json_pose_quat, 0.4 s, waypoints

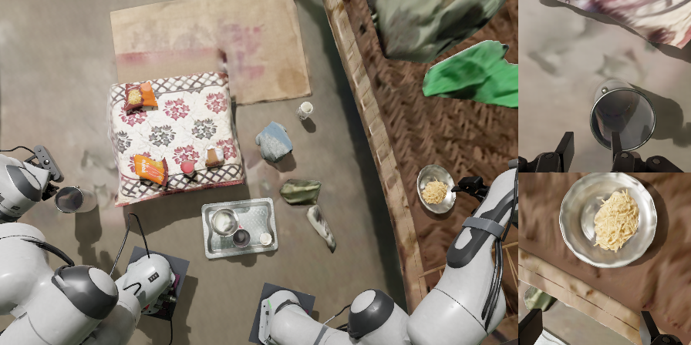R 536 -579 592, 0 0 -100, -52 -85 0, 85. L 227 669 277, -3 -3 -100, -65 -76 5, 36. Camera 289 115 1386, 17 -10 -98, 28 -95 15
{"right": {"position": [0.536, -0.579, 0.592], "rotation": [0.001, 0.962, -0.271, 0.001], "gripper": 0.085}, "left": {"position": [0.227, 0.669, 0.277], "rotation": [0.021, 0.938, -0.347, -0.007], "gripper": 0.036}}

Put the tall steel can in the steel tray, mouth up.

{"right": {"gripper": 0.086}, "left": {"position": [0.224, 0.690, 0.264], "rotation": [0.031, 0.933, -0.359, -0.012], "gripper": 0.035}}
